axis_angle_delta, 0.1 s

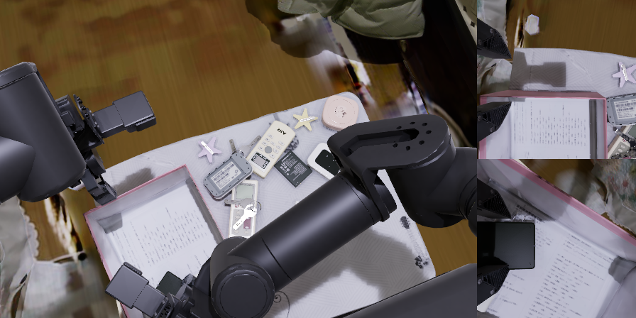R 195 156 54, 21 18 -96, 66 -75 0, 60. L 417 220 153, -1 0 -100, -98 -19 1, 58. Camera 159 55 905, 29 -9 -95, -29 -96 0

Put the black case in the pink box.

right position: -0.2 0.1 -0.1; rotation: -0.02 0.77 0.63 0.7; gripper: 7.1
left position: 0.0 0.0 0.0; gripper: 5.9
